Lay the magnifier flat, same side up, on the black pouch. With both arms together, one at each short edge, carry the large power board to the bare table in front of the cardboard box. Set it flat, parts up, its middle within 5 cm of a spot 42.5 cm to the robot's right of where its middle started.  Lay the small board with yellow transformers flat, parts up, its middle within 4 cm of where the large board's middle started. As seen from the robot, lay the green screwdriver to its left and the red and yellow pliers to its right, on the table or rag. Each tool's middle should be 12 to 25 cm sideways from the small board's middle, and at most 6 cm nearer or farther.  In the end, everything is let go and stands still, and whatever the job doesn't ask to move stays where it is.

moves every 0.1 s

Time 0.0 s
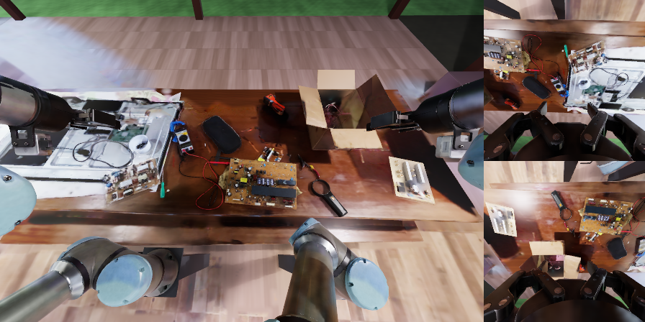C561 R598587327499588547400498501088 L404586329500588547400500500088

R504510501498499499500
R513539501494495497500
R524580500489489494500
R528617493483482493500
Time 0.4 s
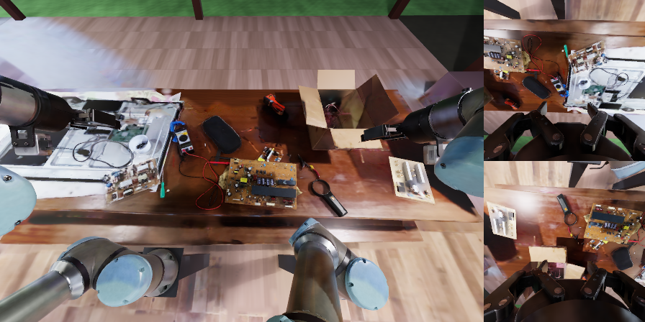C561 R603605327499592539400502493088 L404586329500588547400500500088

R523639481480478492500
R512646465477475493500
R500640452478474494500
R490620446479475496500
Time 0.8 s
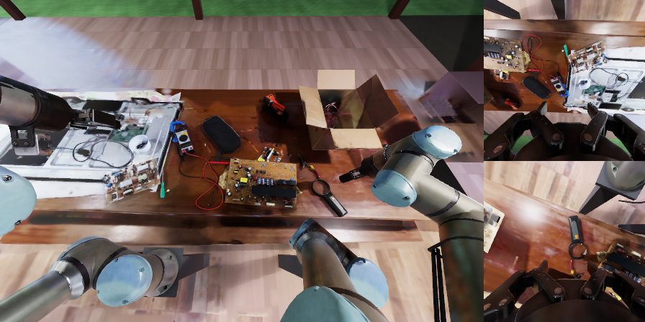C561 R607655315500599512408504462088 L404586329500588547400500500088

R486592449484479498500
R488556464489487499500
R494525482495494500500
R498506496
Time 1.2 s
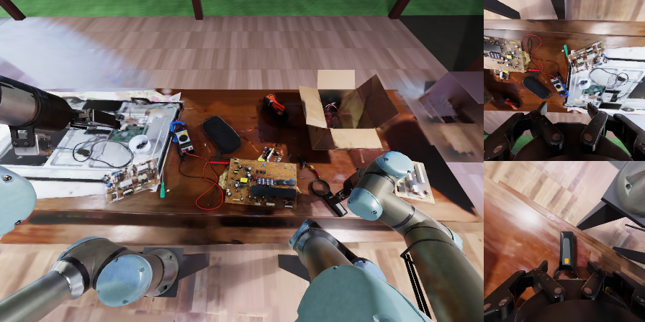C561 R604675303500600500415500448088 L404586329500588547400500500088

hold
hold
hold
R500505500500500500479
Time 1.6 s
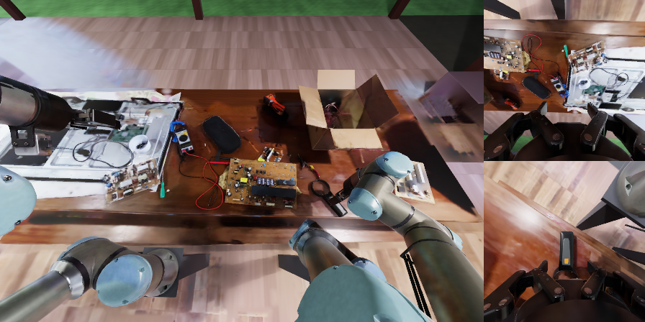C561 R604675303500600500415500448087 L404586329500588547400500500088

R500510500500500500479
R500514500500499500480
R500514500500499500495
R500514500
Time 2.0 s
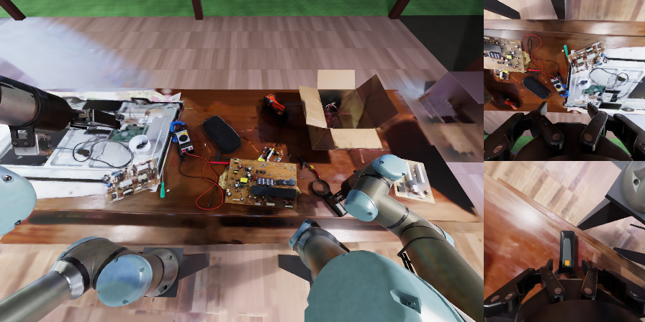C561 R604679303500600500415500447067 L404586329500588547400500500088

R500514500
R500514500
R500514500
R499514499
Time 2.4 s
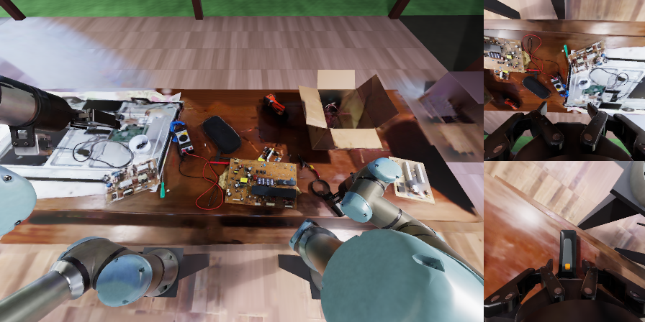C561 R604684303500600500415500447067 L404586329500588547400500500088

R500513500
R500511500
R500509500
R499505499
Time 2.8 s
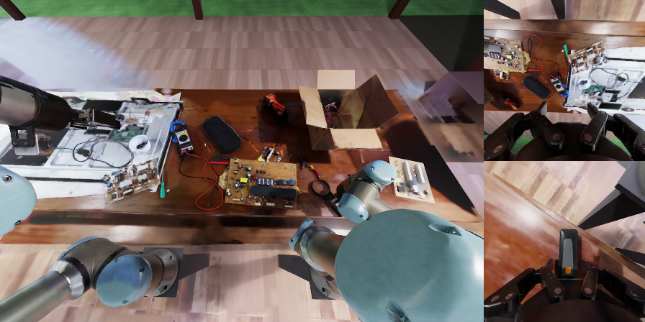C561 R604688303500600500415500447067 L404586329500588547400500500088

R499503499
R500501500500500500460
R500501500500500500460
R500500500500500500460
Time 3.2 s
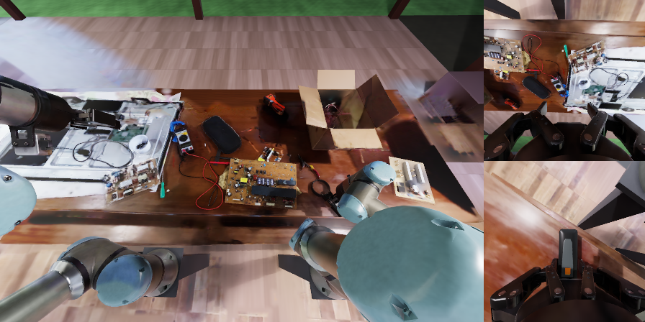C561 R604689303500600500415500447047 L404586329500588547400500500088

R500500500500500500460
R500499500500500500460
R500499500500500500460
R500490500500500500460
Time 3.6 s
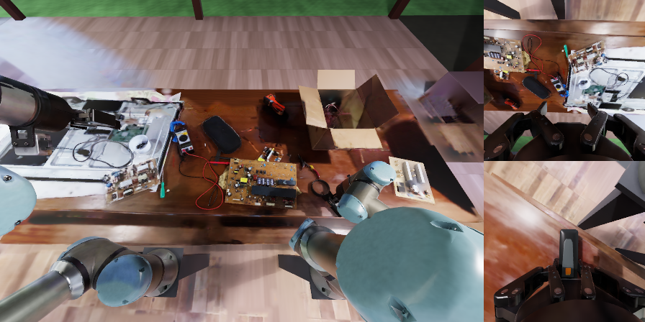C561 R603688303500600500415500447043 L404586329500588547400500500088

R500480501
R492465501
R484458501
R477452501
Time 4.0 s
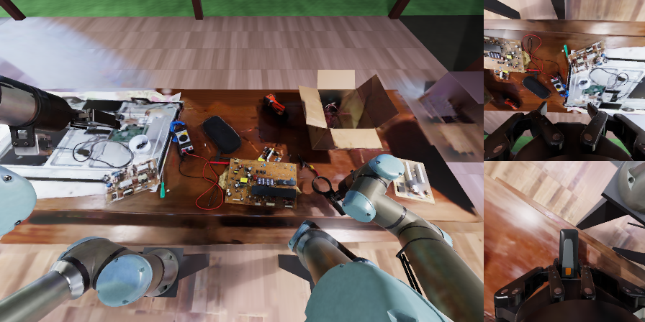C561 R600676303500600500415500447043 L404586329500588547400500500088

R475451501
R473450501
R473450500
R475453500
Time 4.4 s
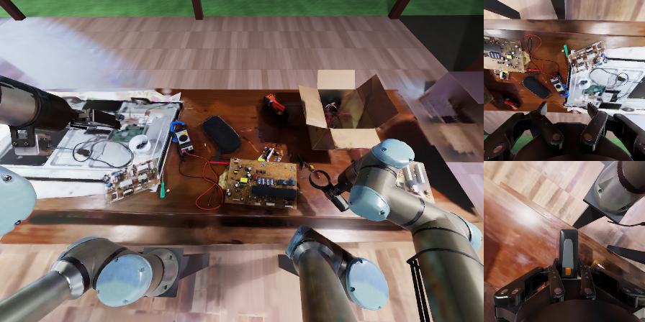C561 R590659303500600500415500447043 L404586329500588547400500500088

R476456500
R482465501
R486473501
R493487500
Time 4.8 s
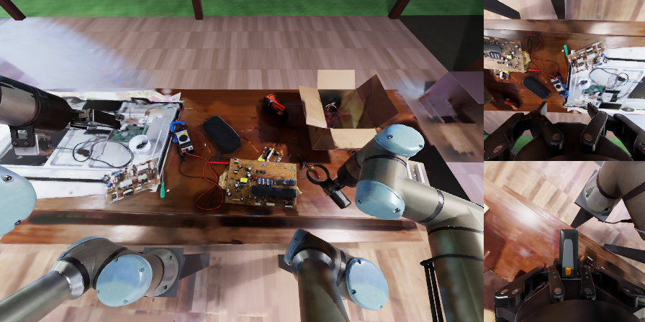C561 R584647303500600500415500447043 L404586329500588547400500500088

R497494500
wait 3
R500498503
R499493511
R497487523500499500490
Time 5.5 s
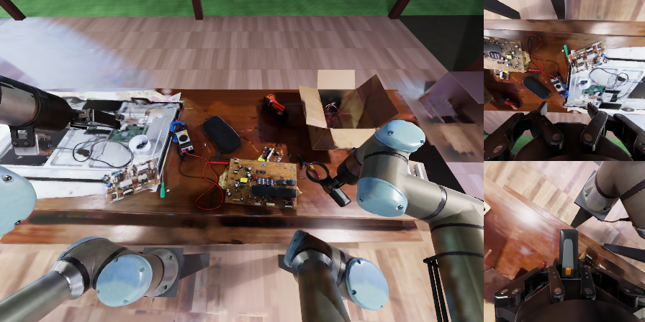C561 R584645304500600500415500447043 L404586329500588547400500500088

R495481538
R491477551500498500490
R484476565
R475479576500497500490
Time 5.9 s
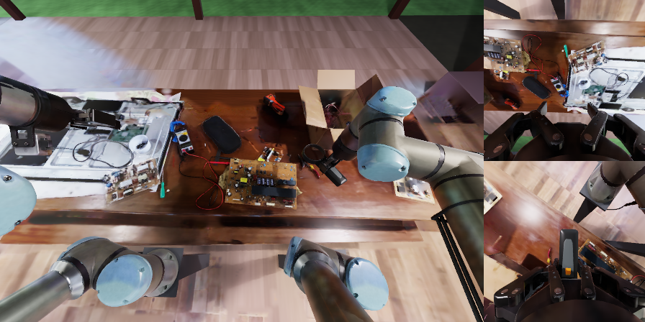C561 R579637324500600500416500445043 L404586329500588547400500500088

R463485586
R451494592500497500490
R436503595500497500490
R422514594500497500490
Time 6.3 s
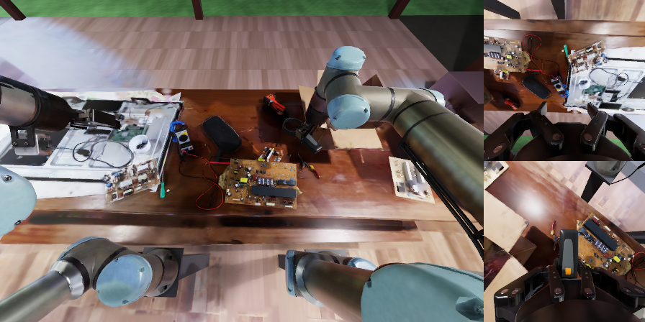C561 R561635357500600500418500442043 L404586329500588547400500500088

R407525589500497500490
R396536580500497500490
R389545568500497500490
R386552553
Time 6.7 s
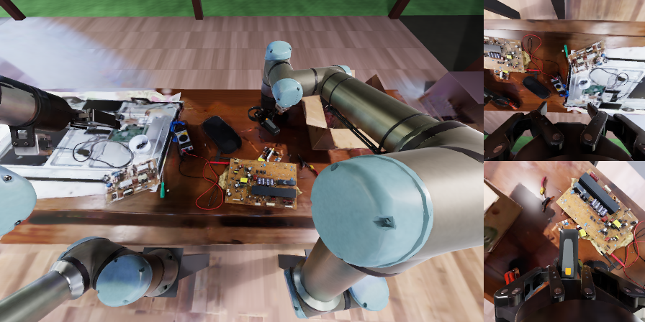C561 R529645383500600500420500440043 L404586329500588547400500500088

R387556539500498500490
R393556525
R405553515500497500490
R421547506
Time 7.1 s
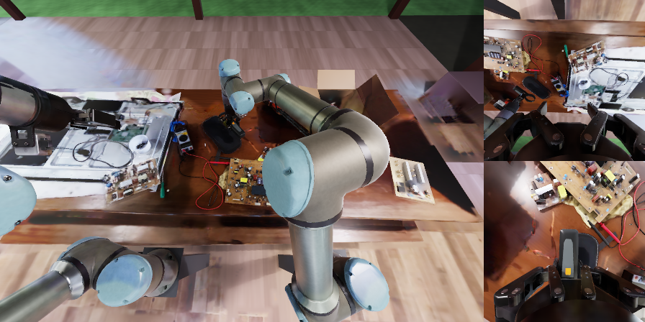C561 R487666394500600500422500437043 L404586329500588547400500500088

R440537501
R463524499
R483511499
R496504500
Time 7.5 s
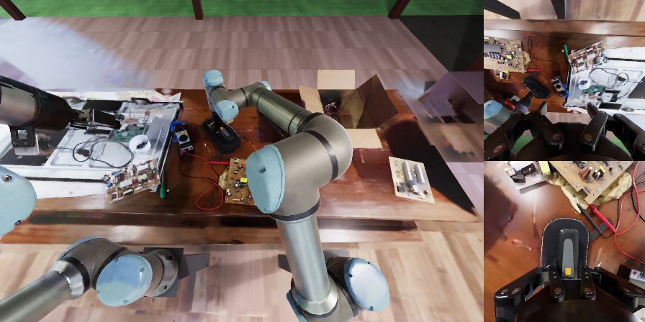C561 R474674394500600500422500437043 L404586329500588547400500500088

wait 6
R499505500
R499510500
R500512500
R501509499
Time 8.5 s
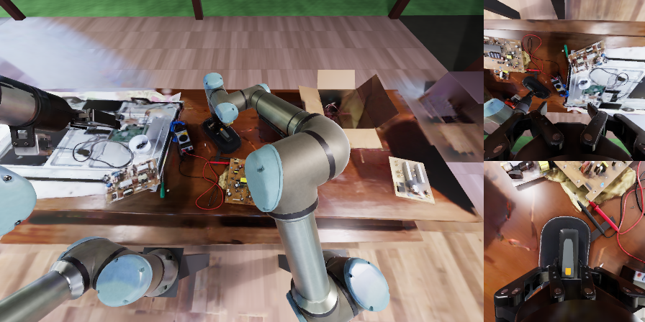C561 R474677394500600500422500437043 L404586329500588547400500500088

R501505499
R500503500
R500501500500500500522
R500501500500500500522
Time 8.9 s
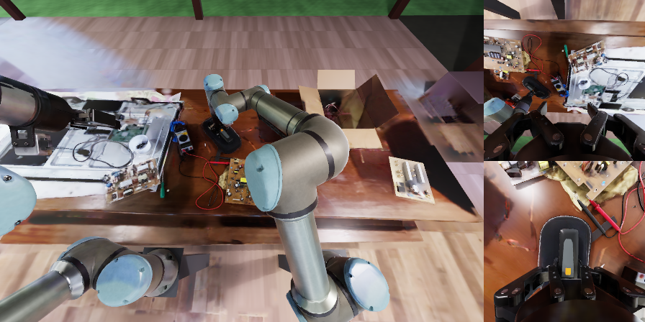C561 R474678394500600500422500437046 L404586329500588547400500500088

R500500500500500500522
R500500500500500500516
R500493500
R500486500
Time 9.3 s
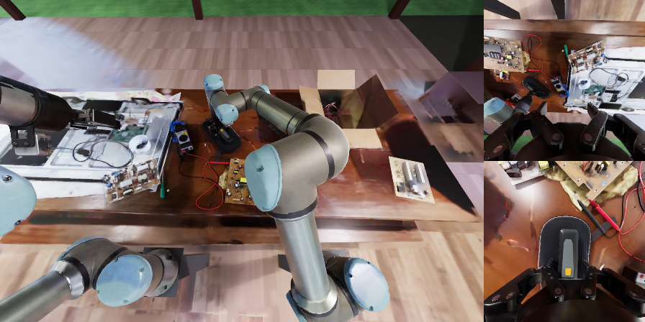C561 R474678394500600500422500437065 L404586329500588547400500500088

R500472500
R500461500
R500452493508500500472
R499449486517500501472
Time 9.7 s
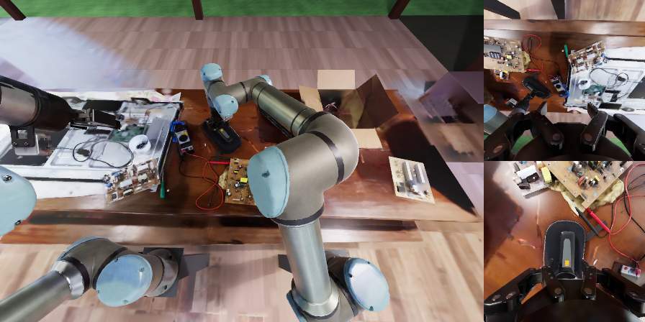C561 R474667394500600501422501437064 L404586329500588547400500500088

R499447479524500502473
R499447479524500502488
R499447479517507504500
R499447479511515506500
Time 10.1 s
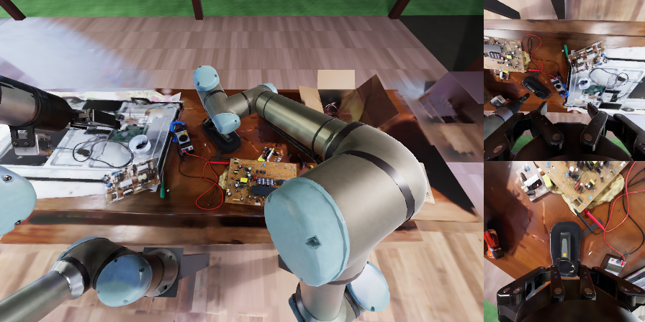C561 R474646385498595530419516443037 L404586329500588547400500500088

R499452481507519507500
R500458482506517506500
R500475490504509504500
R500488495501504502500
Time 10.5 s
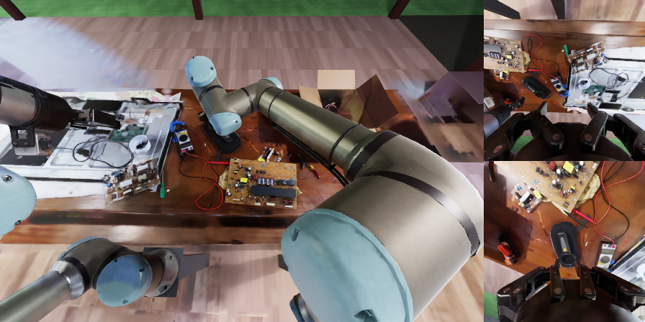C561 R474634380497593536410513459037 L404586329500588547400500500088

hold
hold
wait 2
R505501501
R521505504
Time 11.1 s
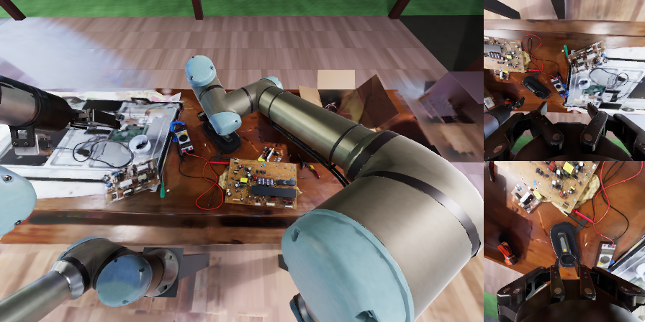C561 R474634380497593536410513459037 L404586329500588547400500500088

R544510507
R568514508499500500500
R586519505
R600523499498500500500
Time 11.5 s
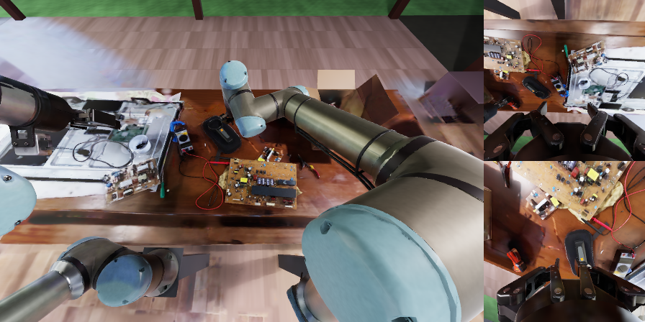C561 R494639382498594535410513459037 L404586329500588547400500500088

R609527490
R613530479498500500500
R612532467
R606533457
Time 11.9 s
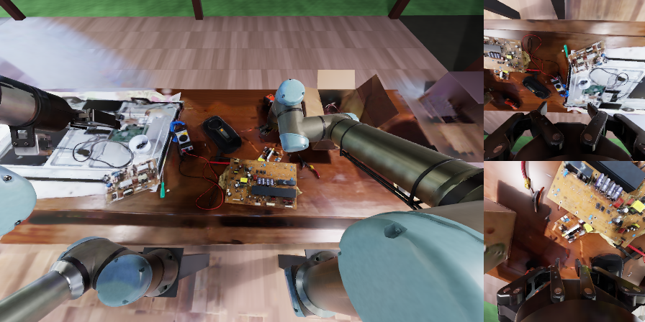C561 R539652374498595533410512459037 L404586329500588547400500500088

R596534448
R583534443502500501500
R569532441
R555529442
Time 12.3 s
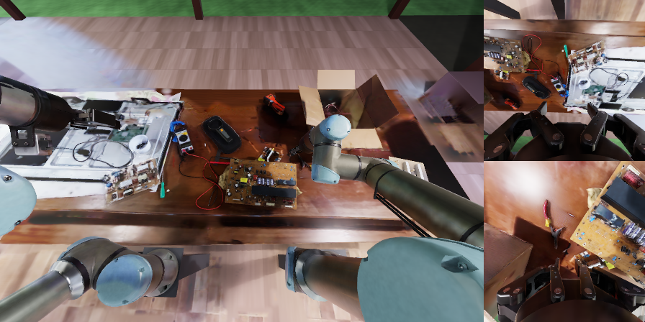C561 R568664354497594534410512459037 L404586329500588547400500500088

R541525447502500500500
R529521455
R519516467503500500500
R511509480
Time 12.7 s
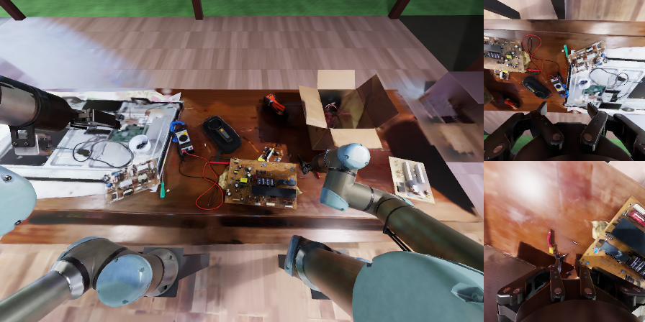C561 R578672338497593536410513459037 L404586329500588547400500500088

R505503491
R501500498
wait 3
R504503502
R508506504
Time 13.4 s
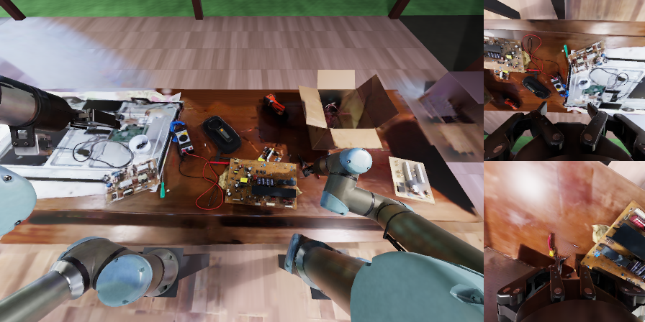C561 R579672337497593537410513459037 L404586329500588547400500500088

R512508506
R512507506
R512507507
R512507507
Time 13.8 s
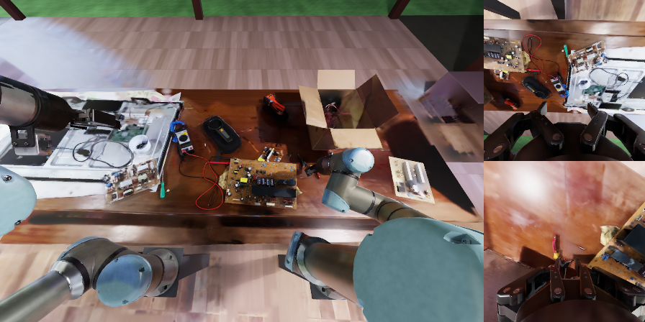C561 R584676339497593537410513459037 L404586329500588547400500500088

R512508507
R512508506
R512508506
R513507507
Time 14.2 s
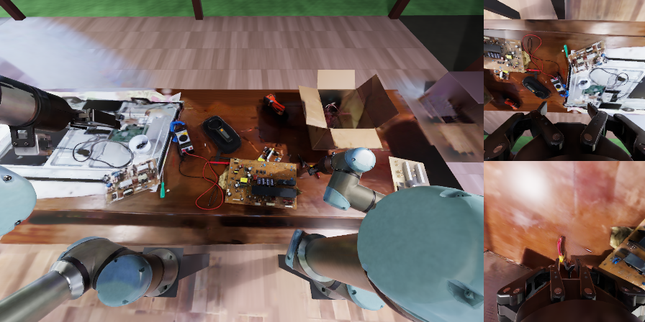C561 R588679341497593537410513459037 L404586329500588547400500500088

R511508507
R510510507
R506512506
R504512507
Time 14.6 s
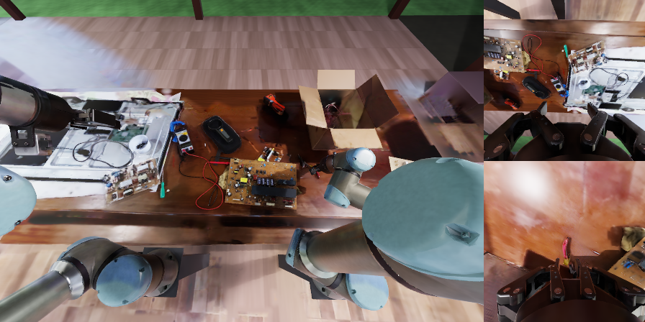C561 R591682344497593537410513459037 L404586329500588547400500500088

R501513506
R501513506
R500511504
R500508504
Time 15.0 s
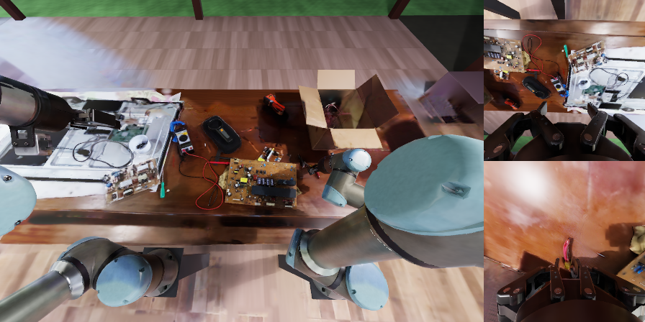C561 R591687345497593537410513459037 L404586329500588547400500500088

R500505503
R501503502
R501501501500501499463
R500500501500501499463
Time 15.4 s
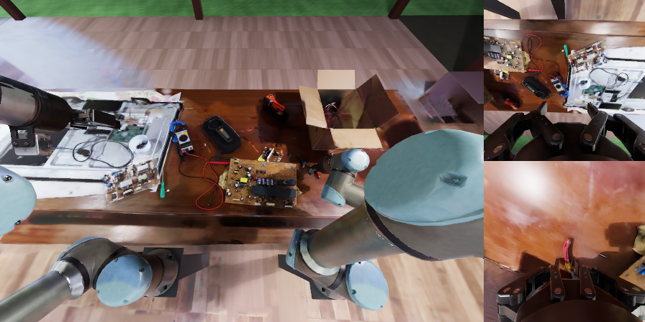C561 R591688346497593537409513460029 L404586329500588547400500500088

R500500500500500500463
R500499500500500500479
R501499500500500500483
R500499500500500500483
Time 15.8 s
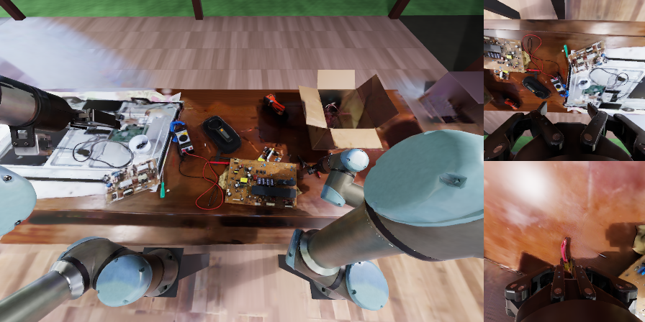C561 R591688346497593536409513460017 L404586329500588547400500500088

R500489497500500500483
R500478494
R501462489
R501456486
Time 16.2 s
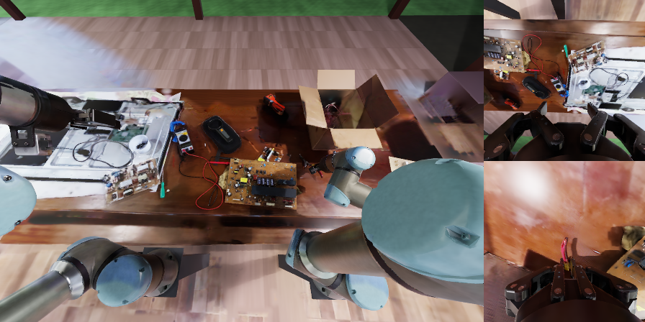C561 R591679343497593536409513460017 L404586329500588547400500500088

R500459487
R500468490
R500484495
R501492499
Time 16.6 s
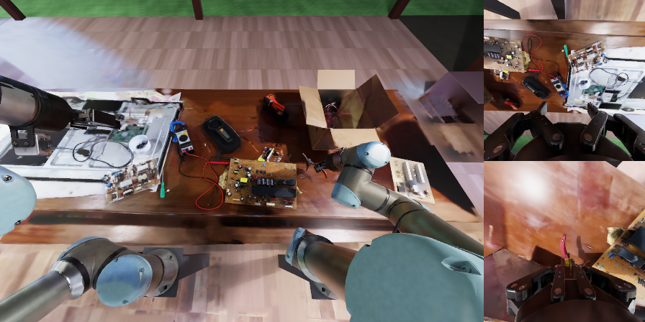C561 R591669340497593537409513460015 L404586329500588547400500500088

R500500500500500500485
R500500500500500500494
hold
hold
